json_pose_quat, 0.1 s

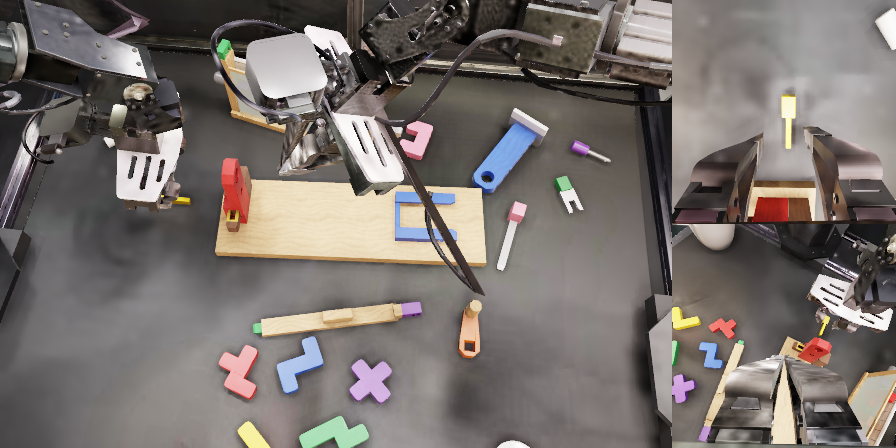R 110 38 222, -19 61 -77, 87 46 15, 0. L 164 218 43, -3 14 -99, 100 6 -2, 33. Camera -168 -42 699, 42 5 -90, 11 -99 -1
{"right": {"position": [0.110, 0.038, 0.222], "rotation": [0.249, -0.464, -0.818, -0.230], "gripper": 0.000}, "left": {"position": [0.164, 0.218, 0.043], "rotation": [0.057, -0.683, -0.727, -0.041], "gripper": 0.033}}

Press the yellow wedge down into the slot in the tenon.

{"left": {"position": [0.168, 0.212, 0.047], "rotation": [0.045, -0.683, -0.728, -0.041]}}
